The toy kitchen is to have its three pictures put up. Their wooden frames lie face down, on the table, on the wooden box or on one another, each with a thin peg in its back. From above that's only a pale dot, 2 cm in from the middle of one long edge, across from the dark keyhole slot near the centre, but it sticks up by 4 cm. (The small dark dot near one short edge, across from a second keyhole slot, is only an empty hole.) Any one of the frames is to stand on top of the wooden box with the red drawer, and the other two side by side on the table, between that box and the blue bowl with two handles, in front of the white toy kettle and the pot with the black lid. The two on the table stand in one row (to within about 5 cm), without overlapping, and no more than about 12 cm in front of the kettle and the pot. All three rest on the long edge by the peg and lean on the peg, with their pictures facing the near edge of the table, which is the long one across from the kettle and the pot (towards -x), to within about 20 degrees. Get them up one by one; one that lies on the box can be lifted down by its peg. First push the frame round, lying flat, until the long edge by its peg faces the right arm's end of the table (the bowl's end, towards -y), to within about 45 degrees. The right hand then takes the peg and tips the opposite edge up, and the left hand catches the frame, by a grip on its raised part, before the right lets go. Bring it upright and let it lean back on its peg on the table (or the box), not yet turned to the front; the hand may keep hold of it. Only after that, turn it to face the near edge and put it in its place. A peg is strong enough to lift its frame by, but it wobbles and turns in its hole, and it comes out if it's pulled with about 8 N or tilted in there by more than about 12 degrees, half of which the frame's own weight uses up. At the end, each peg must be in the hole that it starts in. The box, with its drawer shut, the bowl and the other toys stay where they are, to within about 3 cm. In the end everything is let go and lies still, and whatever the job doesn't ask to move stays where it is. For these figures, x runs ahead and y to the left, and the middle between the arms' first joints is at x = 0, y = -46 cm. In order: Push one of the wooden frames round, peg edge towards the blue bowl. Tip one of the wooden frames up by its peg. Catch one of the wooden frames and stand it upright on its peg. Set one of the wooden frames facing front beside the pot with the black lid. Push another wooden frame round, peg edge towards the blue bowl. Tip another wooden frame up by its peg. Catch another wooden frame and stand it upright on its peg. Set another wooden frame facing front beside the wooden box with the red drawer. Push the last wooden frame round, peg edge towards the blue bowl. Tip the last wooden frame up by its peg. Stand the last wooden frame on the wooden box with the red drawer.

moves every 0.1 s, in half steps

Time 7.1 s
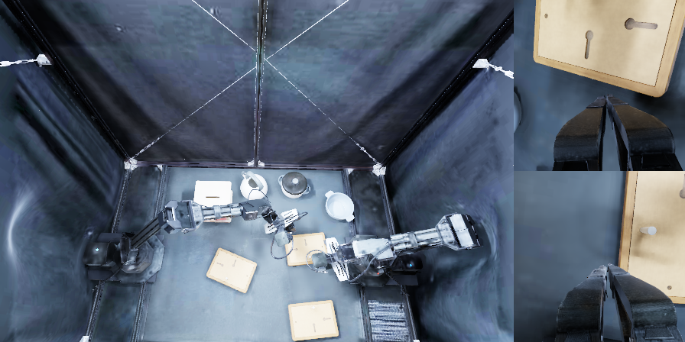C563 R576791295466594494479499598000 L554797330558579482420553471000

R494494496 L512452512499496489500
R496494497 L512454512502496490500
R496496497 L511458508502498490500
R496496497 L507468505501498493500
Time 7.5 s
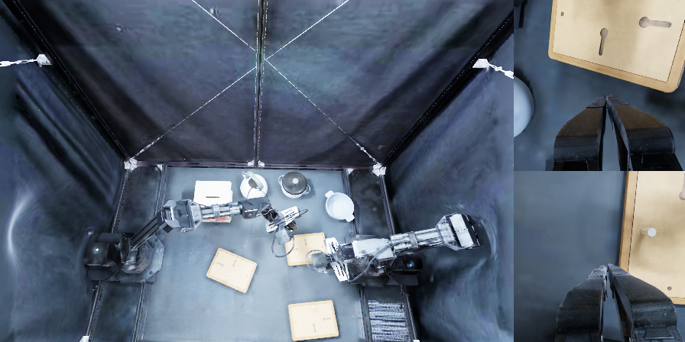C563 R576791295466594493479499598000 L555793331562577483422555470000

L505480502
L501492502
hold
hold
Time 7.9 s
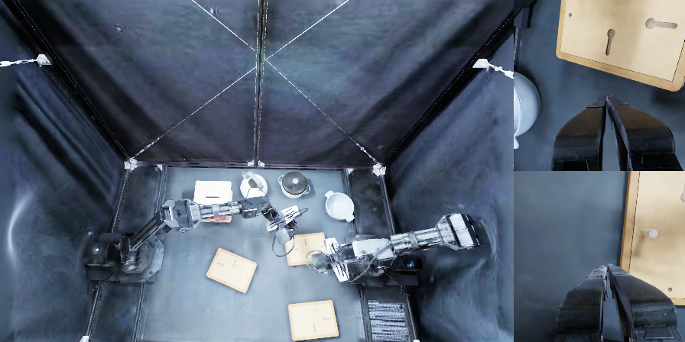C563 R576791294466594493478499598000 L556791331563576483423556470000

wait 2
R501528502 L502530499
R504554503 L504558500
R511576504 L499584498
R512580503 L494604496497500508500
